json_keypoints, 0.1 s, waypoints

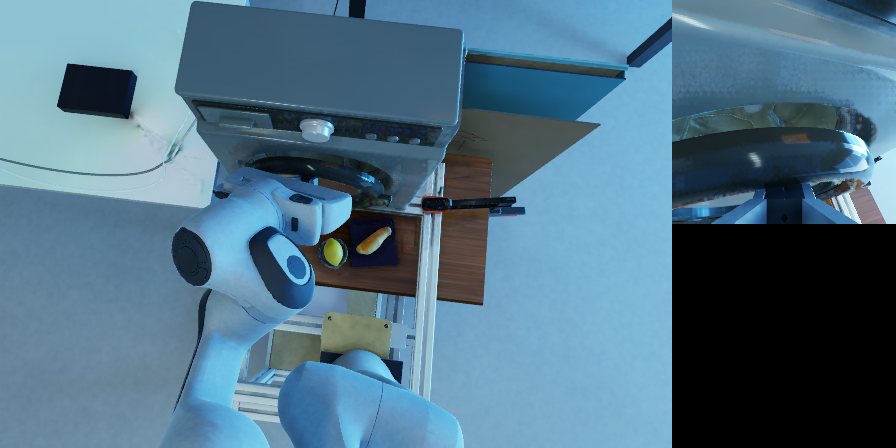R 344 137 323, 58 -36 -73, -21 -93 29, 0. Camera 138 61 1081, 18 3 -98, 12 -99 0
{"arm": {"points": [274.5, 180.5, 410.7, 346.3, 146.4, 320.3, 342.1, 127.7, 326.2]}}

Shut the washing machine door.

{"arm": {"points": [275.4, 176.0, 411.0, 347.6, 143.0, 320.5, 343.4, 124.3, 326.2]}}
